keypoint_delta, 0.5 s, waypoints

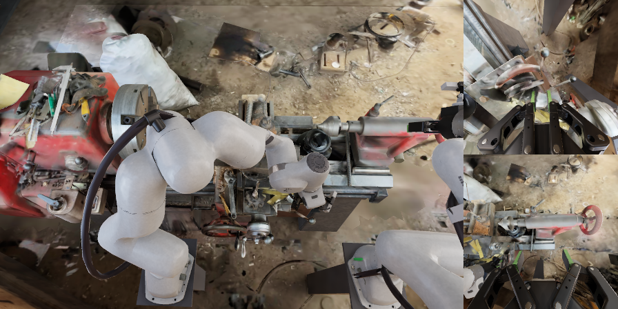R 575 725 454, 2 86 51, 100 -2 -2, 88. L 245 1078 339, 2 100 -2, -47 -1 -88, 27. Camera 1129, -1 89 45, 100 2 0

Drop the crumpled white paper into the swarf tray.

L502496495509500526483500478
